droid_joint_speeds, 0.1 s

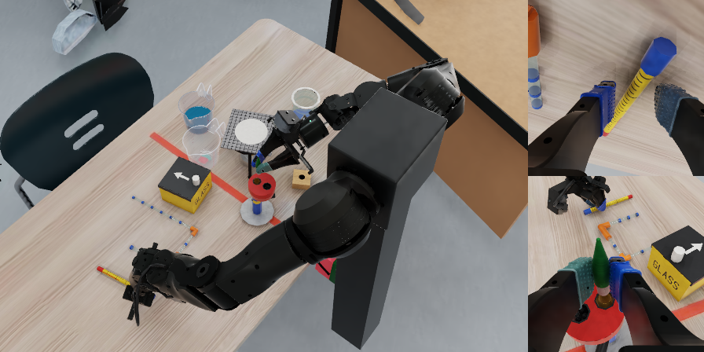R joints 28 51 -63 99 37 24 7, 265 -11 191, 32 88 -34, 94 -35 -1, 12. L joints -45 -44 74 39 80 -11 -27, 342 316 17, 39 8 -92, -43 90 -10, 29. Camera -186 544 1206, 35 -44 -83, -78 -63 1

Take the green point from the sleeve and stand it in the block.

[-0.51, 0.39, 0.01, -0.07, -0.15, -0.38, 0.60, 1.00, 0.04, -0.02, 0.02, 0.00, 0.03, 0.09, 0.02, 0.68]
